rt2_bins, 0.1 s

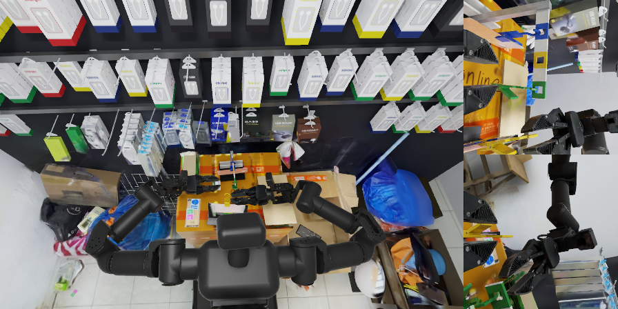R 295 9 188, -2 97 -24, 95 -6 -30, 24. L 379 87 148, 17 -95 -26, -98 -18 0, 30. Camera -81 25 1275, 48 -1 -88, -1 -100 0

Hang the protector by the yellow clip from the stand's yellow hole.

0 128 130 127 128 128 128 203 128 128 128 128 128 128 182
